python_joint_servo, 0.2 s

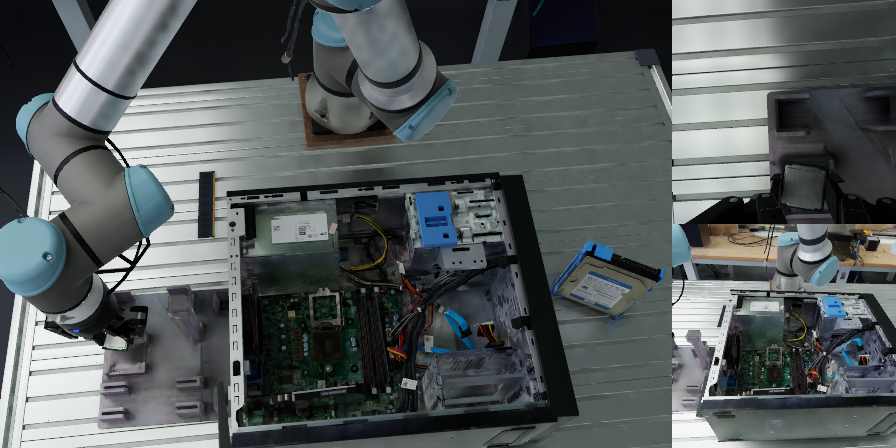R joints 35 -68 106 -128 -89 -52, 431 -390 61, -1 0 -100, 7 100 0, 40. Camera 751 -93 974, -46 4 -89, 10 100 0
arm.servo_j([0.605, -1.194, 1.853, -2.227, -1.562, -0.907])
arm.gripper.move(0.040)

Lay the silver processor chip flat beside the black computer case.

arm.servo_j([0.488, -1.357, 1.902, -2.115, -1.562, -1.024])
arm.gripper.move(0.029)
